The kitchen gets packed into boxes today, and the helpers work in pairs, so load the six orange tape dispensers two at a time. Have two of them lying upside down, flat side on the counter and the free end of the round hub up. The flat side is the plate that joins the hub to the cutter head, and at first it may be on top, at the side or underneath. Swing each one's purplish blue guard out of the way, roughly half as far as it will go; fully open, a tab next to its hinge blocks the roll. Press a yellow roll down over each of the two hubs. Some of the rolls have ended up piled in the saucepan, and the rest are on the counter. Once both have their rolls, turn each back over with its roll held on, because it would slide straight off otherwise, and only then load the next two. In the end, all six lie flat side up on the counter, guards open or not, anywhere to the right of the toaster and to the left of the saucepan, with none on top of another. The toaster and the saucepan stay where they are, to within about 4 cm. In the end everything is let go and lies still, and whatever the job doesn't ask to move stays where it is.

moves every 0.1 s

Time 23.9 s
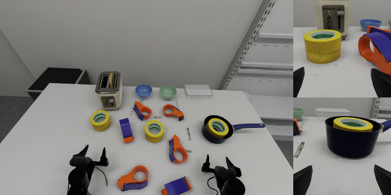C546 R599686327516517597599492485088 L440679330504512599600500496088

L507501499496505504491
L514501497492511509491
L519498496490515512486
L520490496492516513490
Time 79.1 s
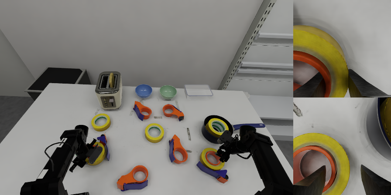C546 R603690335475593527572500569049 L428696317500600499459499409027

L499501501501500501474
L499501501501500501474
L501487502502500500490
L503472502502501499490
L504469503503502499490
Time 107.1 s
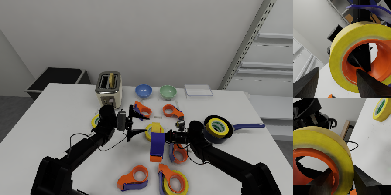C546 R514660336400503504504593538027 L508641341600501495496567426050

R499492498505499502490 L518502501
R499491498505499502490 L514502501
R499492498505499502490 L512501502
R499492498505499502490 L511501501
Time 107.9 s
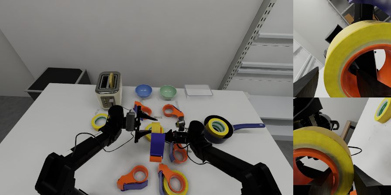C546 R514658336400501504503591541027 L516641341600502495495567426050

R500495498 L507501501
R500498499 L506501501
L503501501499499500460
L501500501499499500460
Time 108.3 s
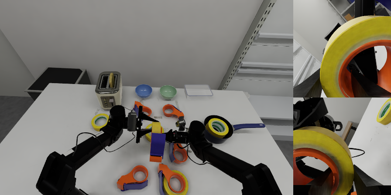C546 R514657336400500505503591542027 L518641341600502496496566425033

L501500501499499500464
R500499497 L500501501501499500470
R500499497 L500501501501499500470
R500499498 L500501501501500500471
R500500498
R500499497
R500499497
R500500498
R500499497
R500499497
R500499497
R500499497
R500499497
R500499497
R500499497
R500499497
R500499498
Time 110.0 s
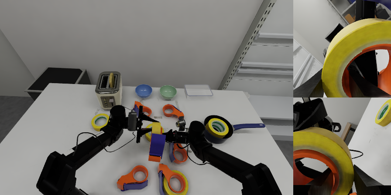C546 R514658337400501506503590543027 L518641341600502495496565424030

R500499498500498500522
R500499497500498500522
R500499497501498500518
R499501497 L500499504498497500473
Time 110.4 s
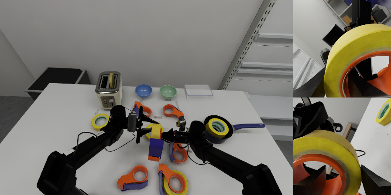C546 R514657337400500505502591541048 L518642340600502493494567426027

R498502498 L500499504498497500474
R499502498 L500499504498497500474
R499502498 L500499504498497500490
R510502498 L493499504498497500490
R522502497 L487499504498497500490
R529504496503498496500 L480503504498498504490
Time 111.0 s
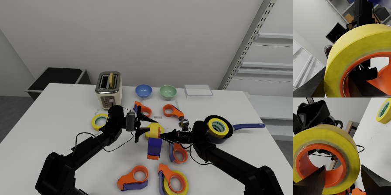C546 R520656335400500502501591542049 L515642342600502497496568426027

R529507496505497493500 L477508502497500508490
R521517500506498486500 L483511496497504514490
R514524499507497481500 L488510492499507517490
R511527495509495479500 L490514490498507519490
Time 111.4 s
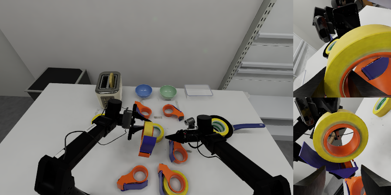C546 R526656333401510496507587549049 L509646345598519500487566426027

R512530493509495477500 L489519490496506520490
R513530492510495476495 L489516490497506519490
R514528492511493476495 L489512490497506517490
R515528491510492476500 L490510491496506516490
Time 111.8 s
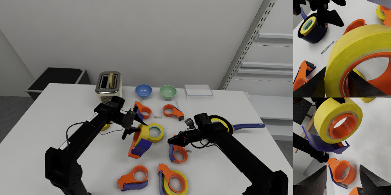C546 R530662331407536491523575562045 L502657346586551496463557427027

R516528490510492476500 L492509492496505516490
R516527490510491476500 L492509492495504516490
R516526490509491476500 L493509492495503516490
R516525489509491476500 L494509492495503516490
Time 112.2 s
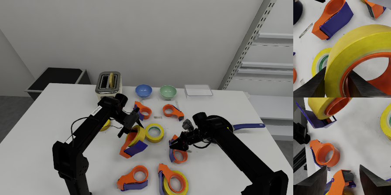C546 R534667329418556489532561572045 L497663347571570494447547429027

R517525489509491476500 L494509493495502516490
R518523490509491476495 L494510493495502516490
R519522490508491475495 L493511493495501516490
R520522490508491475495 L493511493496501517490
